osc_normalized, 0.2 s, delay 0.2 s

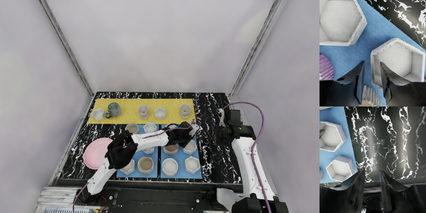R 238 -329 183, 45 -5 -89, -9 -100 1, 24. L 317 -180 36, 42 -52 -74, -78 -63 -1, 24. Camera -121 -54 885, 65 4 -76, 4 -100 -2

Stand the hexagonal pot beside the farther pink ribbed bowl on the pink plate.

[0.000, 0.000, 0.000, 0.000, 0.000, 0.000, 0.43, 0.151, -0.006, 0.021, -0.042, -0.050, 0.145, 0.43]
